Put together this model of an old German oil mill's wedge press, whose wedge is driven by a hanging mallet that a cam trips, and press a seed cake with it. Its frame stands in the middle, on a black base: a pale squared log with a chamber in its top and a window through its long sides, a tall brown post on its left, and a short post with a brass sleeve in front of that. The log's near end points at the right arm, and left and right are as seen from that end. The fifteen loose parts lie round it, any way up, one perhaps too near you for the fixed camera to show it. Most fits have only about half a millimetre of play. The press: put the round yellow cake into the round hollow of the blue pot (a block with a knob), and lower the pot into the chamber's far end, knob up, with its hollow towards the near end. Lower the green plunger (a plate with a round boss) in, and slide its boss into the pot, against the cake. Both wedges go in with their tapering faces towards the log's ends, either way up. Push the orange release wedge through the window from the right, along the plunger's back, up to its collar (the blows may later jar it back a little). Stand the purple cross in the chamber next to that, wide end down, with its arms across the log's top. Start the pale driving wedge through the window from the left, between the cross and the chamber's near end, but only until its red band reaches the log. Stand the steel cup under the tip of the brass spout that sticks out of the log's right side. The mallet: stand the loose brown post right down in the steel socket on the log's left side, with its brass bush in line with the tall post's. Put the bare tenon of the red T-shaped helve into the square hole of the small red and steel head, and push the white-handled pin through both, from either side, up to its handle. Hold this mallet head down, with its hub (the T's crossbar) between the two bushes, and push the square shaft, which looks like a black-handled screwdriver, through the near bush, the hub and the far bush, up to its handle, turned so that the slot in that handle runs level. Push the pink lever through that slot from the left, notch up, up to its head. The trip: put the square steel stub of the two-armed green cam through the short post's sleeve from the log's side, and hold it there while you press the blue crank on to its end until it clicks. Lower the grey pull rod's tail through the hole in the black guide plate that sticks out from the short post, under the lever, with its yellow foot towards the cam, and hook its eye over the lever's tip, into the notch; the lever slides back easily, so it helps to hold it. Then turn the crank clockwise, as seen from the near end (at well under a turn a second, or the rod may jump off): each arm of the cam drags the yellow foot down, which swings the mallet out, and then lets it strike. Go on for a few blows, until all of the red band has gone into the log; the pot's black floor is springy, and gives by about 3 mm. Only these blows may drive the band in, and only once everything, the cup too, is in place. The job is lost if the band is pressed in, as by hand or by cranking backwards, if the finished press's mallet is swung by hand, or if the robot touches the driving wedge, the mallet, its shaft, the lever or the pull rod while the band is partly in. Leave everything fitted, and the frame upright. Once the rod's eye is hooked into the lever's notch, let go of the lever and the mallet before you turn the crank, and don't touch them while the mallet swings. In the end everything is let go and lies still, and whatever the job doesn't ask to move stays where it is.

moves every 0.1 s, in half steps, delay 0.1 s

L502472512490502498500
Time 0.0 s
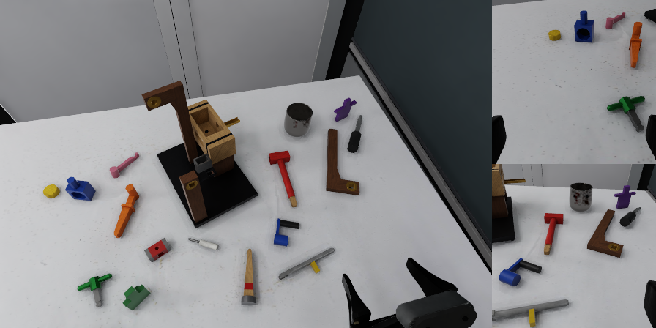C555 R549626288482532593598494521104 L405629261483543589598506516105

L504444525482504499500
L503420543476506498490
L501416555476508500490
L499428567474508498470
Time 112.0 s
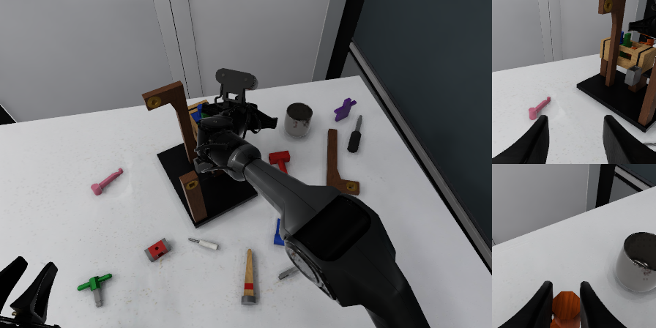C555 R500628383529549582595497468017 L423609284514521597599498486039

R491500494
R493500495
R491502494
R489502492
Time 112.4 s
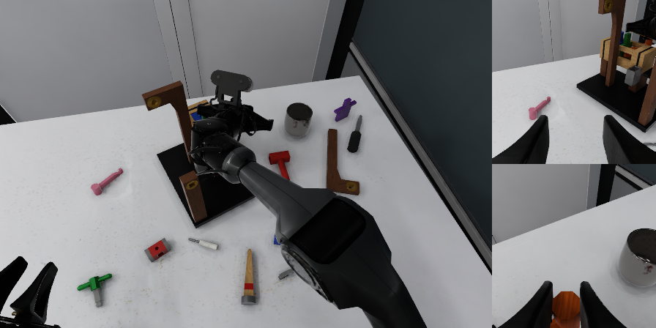C555 R498628382529549582595497468017 L423609284514521597599498486039

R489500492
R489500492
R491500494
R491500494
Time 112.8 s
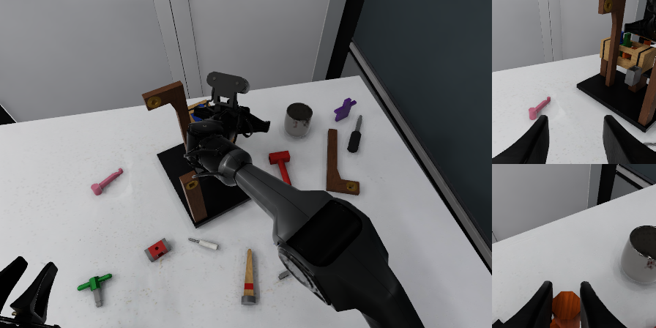C555 R496628381529549582595497468017 L423609284514521597599498486039

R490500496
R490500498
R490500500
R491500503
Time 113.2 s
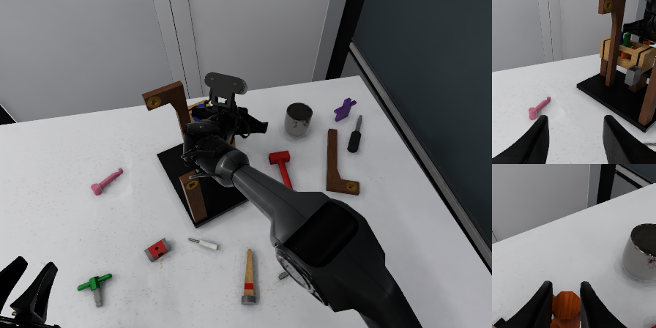C555 R495629381530549582594498467017 L423609284514521597599498486039

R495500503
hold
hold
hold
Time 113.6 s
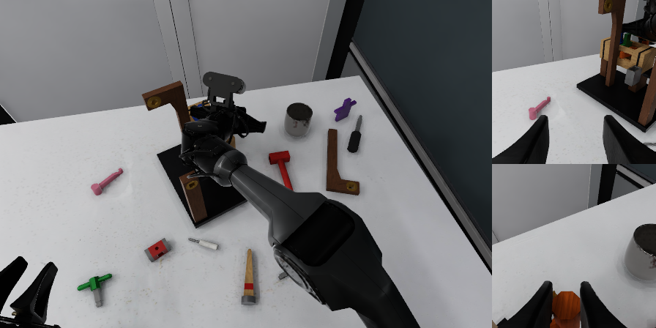C555 R495629381530549582594498467017 L423609284514521597599498486039

hold
R498500500500498500514
R498500500500498500512
R498500500500498500509
hold
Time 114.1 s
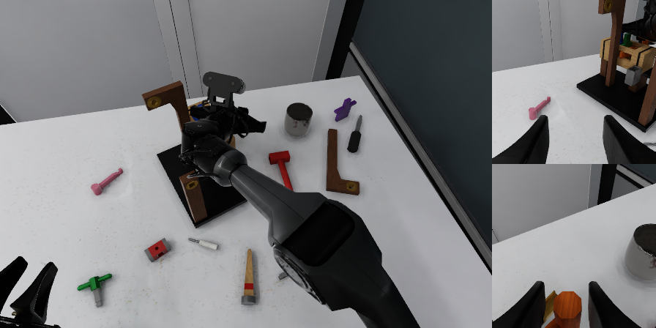C555 R495629381530549582594498467028 L423609284514521597599498486039

hold
hold
R494490485
R489478472500502502500
R488464453500498500500
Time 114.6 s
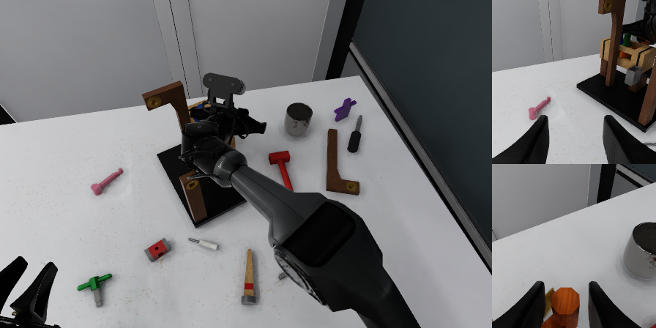C555 R494628380530549582595497468028 L423609284514521597599498486039

R490456441498496500500
R517464462494490497500
R548476490491484494500
R577494515487482494507
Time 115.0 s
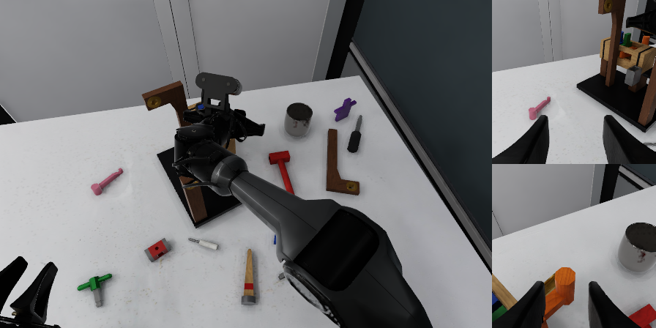C555 R494622372527550582596495472028 L423609284514521597599498486039

R588504529487478494507
R563504523491486494500
R562504519492484497500
R564506515492480497500
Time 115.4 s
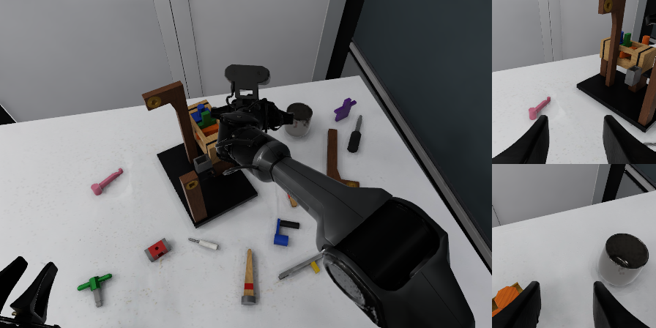C555 R506622375521555581598490481034 L423609284514521597599498486039

R551506511494484499500
R561504512496484499500
R567506509496482499500
R551504509496484499500
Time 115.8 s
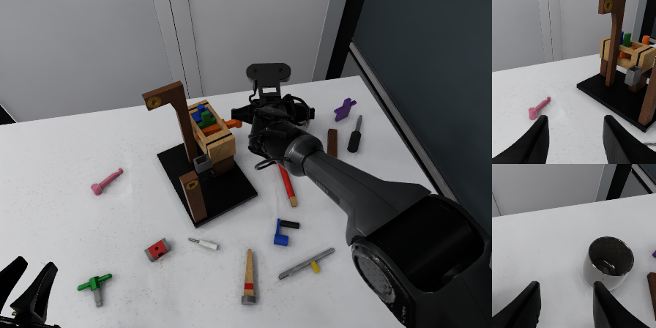C555 R516623376514557581599489491034 L423609284514521597599498486039

R561504512498484500500
R567506513500480502500
R551504511502484502500
R558506518505482505500
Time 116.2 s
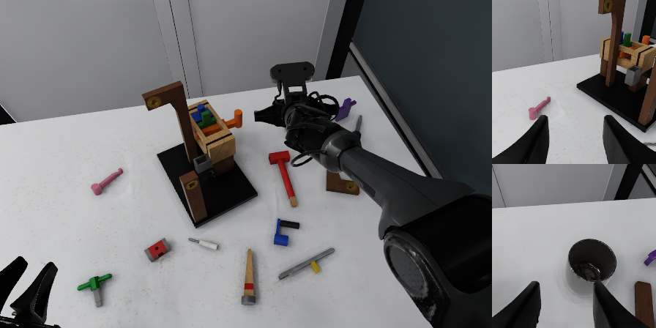C555 R526625378506559581599488501034 L423609284514521597599498486039

R561508523507478505500
R549504521506480503500
R556502528510480504500
R556504538513476504500
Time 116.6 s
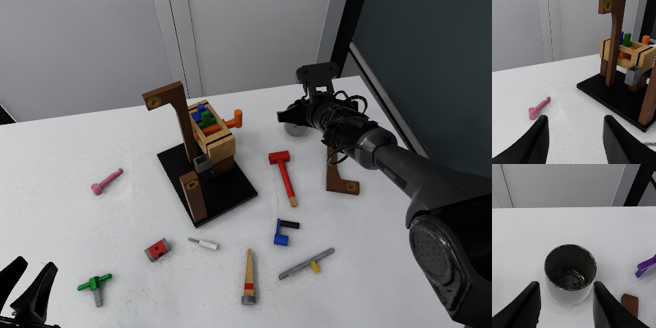C555 R535626381496556583599490511034 L423609284514521597599498486039

R543508532511482508500
R551516537513482506500
R553516544515480507500
R560518551519476509500
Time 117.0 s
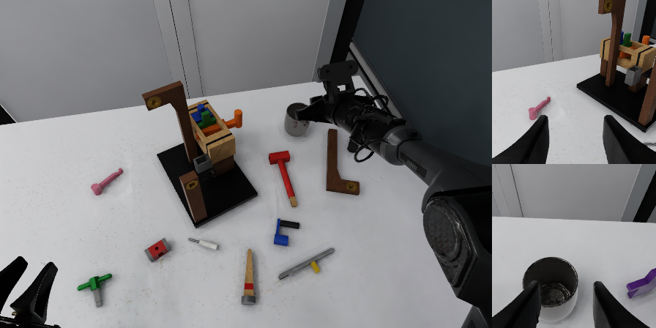C555 R542627386485551585597492521034 L423609284514521597599498486039

R564518553520478512500
R561520549520478512500
R557522544521478510500
R558522538521478510500
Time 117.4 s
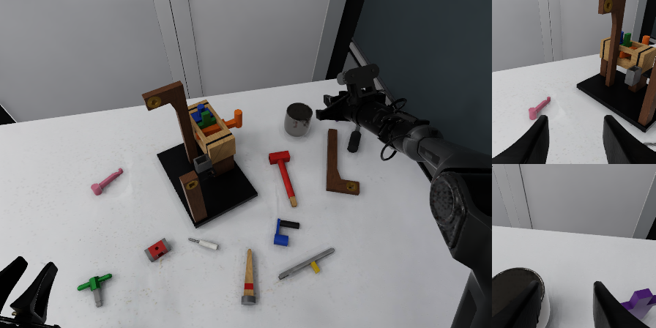C555 R552631394472541587595496532034 L423609284514521597599498486039

R561524533521480510500
R561528523521480510500
R562530515519480509500
R543520507513486506500
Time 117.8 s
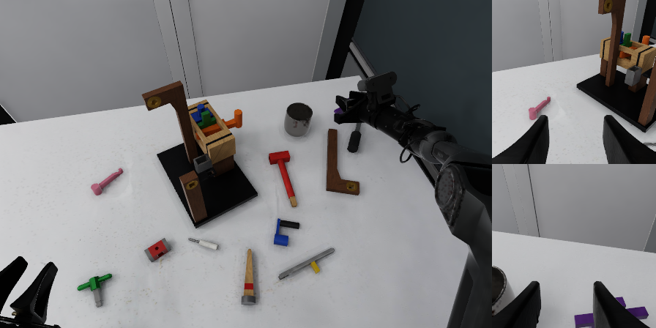C555 R561636399461531587591498542034 L423609284514521597599498486039

R540518501513488506500
R536516500513490506500
R536516500515490507500
R533514499511492506500
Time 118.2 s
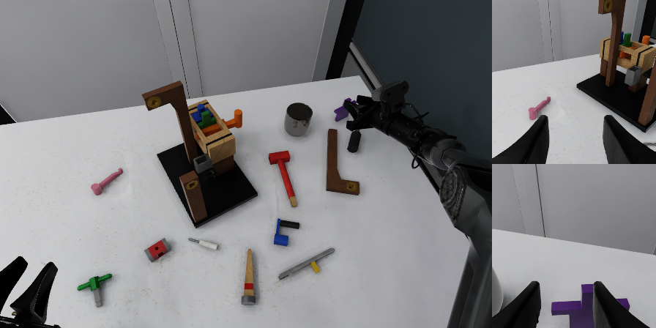C555 R567640399454524585588499548034 L423609284514521597599498486039

R524514502510494504500
R515512505508496503500
R511512506506496503500
R511514506506498503500
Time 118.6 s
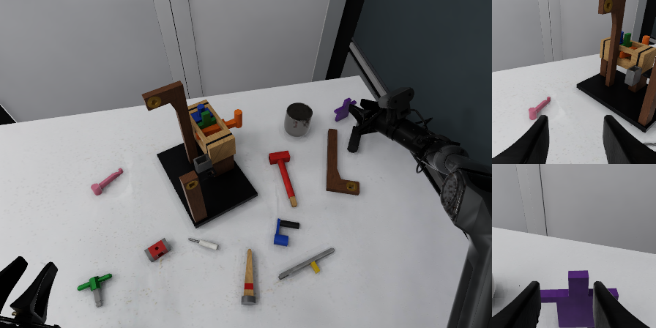C555 R570643399451520585586499551034 L423609284514521597599498486039

R513514506506498503500
R513514506506498503500
R513512506506498503500
R511506504
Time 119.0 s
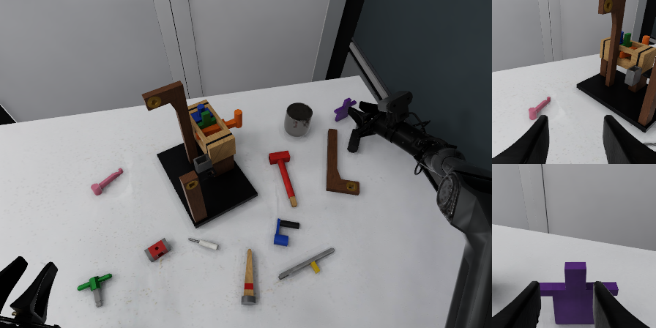C555 R571646400449518584585499552034 L423609284514521597599498486039

R510500502
R510496502
R510494502
R510496502
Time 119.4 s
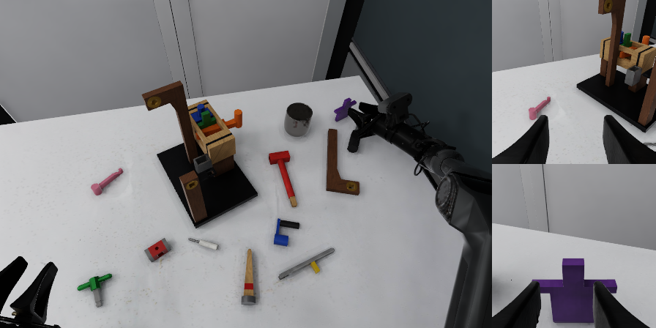C555 R571647400449518584585499553034 L423609284514521597599498486039

R508498499
R508498499
R504498501
hold
